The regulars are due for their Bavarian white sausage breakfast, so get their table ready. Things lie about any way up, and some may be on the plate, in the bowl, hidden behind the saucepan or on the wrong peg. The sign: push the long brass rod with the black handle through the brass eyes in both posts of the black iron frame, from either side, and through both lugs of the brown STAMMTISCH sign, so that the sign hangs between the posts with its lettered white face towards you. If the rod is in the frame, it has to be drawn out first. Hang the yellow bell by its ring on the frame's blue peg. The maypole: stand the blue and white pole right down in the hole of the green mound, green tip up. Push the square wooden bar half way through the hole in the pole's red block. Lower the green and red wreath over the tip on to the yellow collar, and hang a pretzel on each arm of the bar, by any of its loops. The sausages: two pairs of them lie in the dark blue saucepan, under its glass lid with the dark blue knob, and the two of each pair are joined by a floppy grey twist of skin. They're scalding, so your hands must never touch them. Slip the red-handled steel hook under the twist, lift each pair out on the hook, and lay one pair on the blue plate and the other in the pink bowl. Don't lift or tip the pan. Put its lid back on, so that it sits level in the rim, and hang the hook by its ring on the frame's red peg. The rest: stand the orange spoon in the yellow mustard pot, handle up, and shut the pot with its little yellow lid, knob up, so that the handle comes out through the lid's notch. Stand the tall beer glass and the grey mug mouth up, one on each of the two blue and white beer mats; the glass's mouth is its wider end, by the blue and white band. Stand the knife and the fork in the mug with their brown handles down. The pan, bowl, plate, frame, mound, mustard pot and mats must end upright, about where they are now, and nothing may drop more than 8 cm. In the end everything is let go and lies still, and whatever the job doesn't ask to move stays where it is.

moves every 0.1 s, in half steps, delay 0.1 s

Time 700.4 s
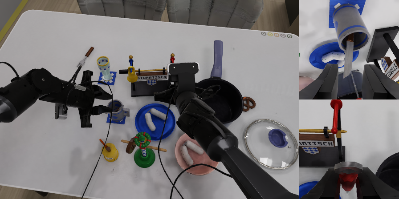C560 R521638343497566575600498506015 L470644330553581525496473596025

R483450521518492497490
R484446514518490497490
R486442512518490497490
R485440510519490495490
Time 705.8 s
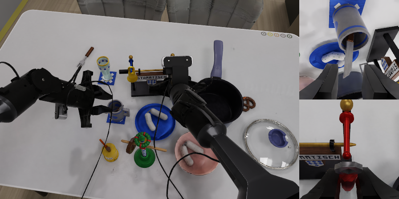C560 R517640350495565576600501505015 L470644330553581525496473596025

R498496502
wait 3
R500500502
R501500504500500498490
R499500508
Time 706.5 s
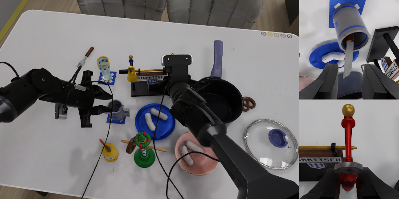C560 R517639351495565576600501506015 L470644330553581525496473596025

R500498512
R498498514
R500498516
R500498516
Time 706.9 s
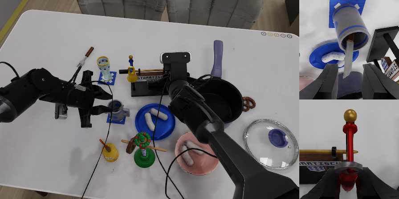C560 R516639353495565576600500506015 L470644330553581525496473596025

R502502512
R501504508
R501502504
hold
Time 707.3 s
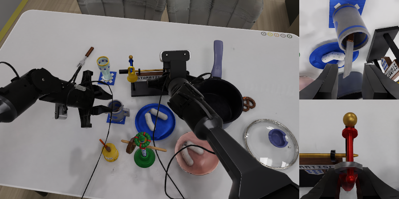C560 R516640355496565576600500506015 L470644330553581525496473596025

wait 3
R500498502500500500516
R500498502500500500516
R500498500500500500512
hold
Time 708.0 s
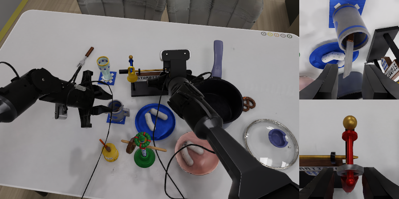C560 R516640355495565576600500506029 L470644330553581525496473596025

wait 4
R502494486
R504484471
R505472455
R502458445
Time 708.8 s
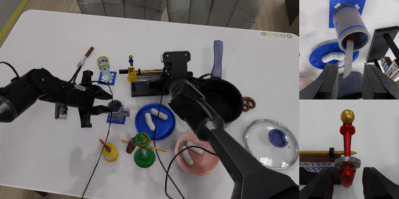C560 R517639353496566575600500505029 L470644330553581525496473596025

R511474448500500498500
R517496453
R538516454497502496500
R554526454498504498500
